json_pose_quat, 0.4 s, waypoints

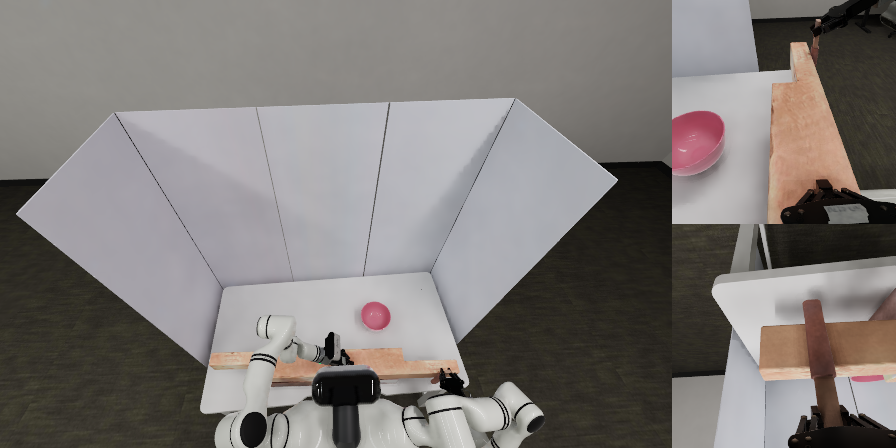R 189 -423 207, 87 -2 -49, 3 100 1, 24. L 253 -53 157, -2 -71 -70, -100 2 0, 0. Camera -77 34 1421, 66 -4 -75, -5 -100 1
{"right": {"position": [0.189, -0.423, 0.207], "rotation": [0.505, 0.015, 0.863, -0.001], "gripper": 0.024}, "left": {"position": [0.253, -0.053, 0.157], "rotation": [0.275, 0.645, -0.661, 0.268], "gripper": 0.000}}

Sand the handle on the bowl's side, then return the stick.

{"right": {"position": [0.183, -0.447, 0.204], "rotation": [0.490, 0.011, 0.872, -0.009], "gripper": 0.000}, "left": {"position": [0.253, -0.051, 0.155], "rotation": [0.268, 0.649, -0.663, 0.262]}}
